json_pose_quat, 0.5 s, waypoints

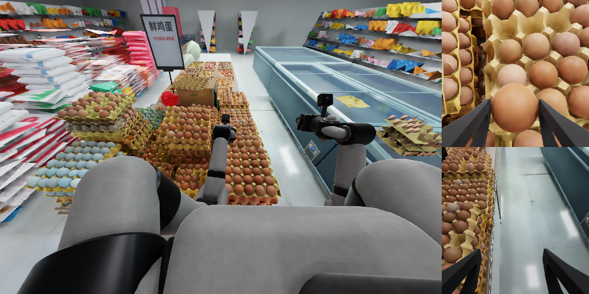R 546 -319 421, 91 -7 -41, -8 -100 0, 60. L 606 38 263, 71 -9 -70, -13 -99 0, 46. Base. Camera 62 62 738, 70 0 -72, 1 -100 1
{"right": {"position": [0.546, -0.319, 0.421], "rotation": [0.020, 0.839, -0.033, 0.542], "gripper": 0.060}, "left": {"position": [0.606, 0.038, 0.263], "rotation": [0.023, 0.920, -0.061, 0.386], "gripper": 0.046}, "base": [0.000, 0.000, 0.000]}

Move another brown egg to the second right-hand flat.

{"left": {"position": [0.605, 0.035, 0.255], "rotation": [0.028, 0.919, -0.059, 0.389], "gripper": 0.041}, "base": [0.000, 0.000, -0.001]}
